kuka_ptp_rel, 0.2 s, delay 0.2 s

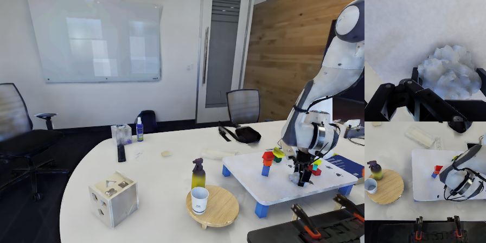R joints -13 33 -2 -145 25 181 82, 408 -150 109, 5 -2 -100, 84 -53 5, 77. Camera -146 612 662, 90 -28 -34, -29 -96 3

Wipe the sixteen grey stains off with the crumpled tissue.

PTP_REL {A1 4.43, A2 0.12, A3 -0.55, A4 0.29, A5 1.23, A6 -0.33, A7 2.72}
GRIP(37.3)
